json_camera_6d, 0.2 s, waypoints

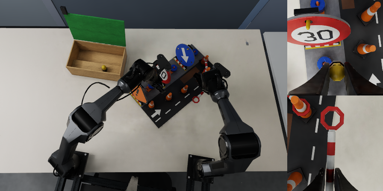R 304 -37 918, 21 8 97, 71 67 -21, 10. L 63 -73 890, 34 8 94, 55 79 -27, 20. Camera 970, 1 -30 -95
{"right": {"position": [0.304, -0.037, 0.918], "rotation": [0.670, -0.737, -0.086, 0.711, 0.671, -0.211], "gripper": 0.010}, "left": {"position": [0.063, -0.073, 0.890], "rotation": [0.759, -0.611, -0.226, 0.554, 0.788, -0.268], "gripper": 0.020}}

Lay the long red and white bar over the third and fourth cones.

{"right": {"position": [0.320, -0.056, 0.904], "rotation": [0.689, -0.719, -0.091, 0.694, 0.691, -0.204], "gripper": 0.000}, "left": {"position": [0.090, -0.056, 0.889], "rotation": [0.799, -0.550, -0.243, 0.490, 0.830, -0.268], "gripper": 0.000}}
